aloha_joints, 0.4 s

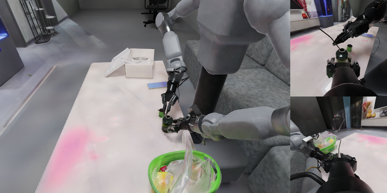R joints -20 49 -84 106 51 13 21, 248 110 137, 35 83 -44, 85 -48 -22, 11. L joints 64 -31 42 -102 -28 -9 -12, 227 97 40, 50 -61 -62, -78 -63 0, 66. Camera 396 708 713, -6 -79 -61, -100 7 0
[1.114, -0.540, 0.737, -1.781, -0.481, -0.151, -0.215, 0.76, -0.354, 0.854, -1.471, 1.857, 0.894, 0.235, 0.373, 0.12]

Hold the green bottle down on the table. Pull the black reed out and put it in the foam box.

[1.114, -0.543, 0.736, -1.781, -0.481, -0.154, -0.214, 0.52, -0.353, 0.853, -1.470, 1.861, 0.894, 0.232, 0.375, 0.00]
